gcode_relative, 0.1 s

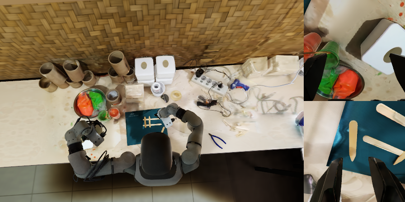R 285 -35 36, 15 9 -99, -44 90 1, 30. L 164 333 193, -1 0 -100, -67 74 0, 81. Camera 45 23 1089, 30 0 -95, -3 -100 -1

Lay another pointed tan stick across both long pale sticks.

T1 G91 G1 X0.2 Y0.1 Z-1.6 A0.0 B0.0 C0.0 S28.8
T2 G91 G1 X0.0 Y0.0 Z0.0 A0.0 B0.0 C0.0 S81.6
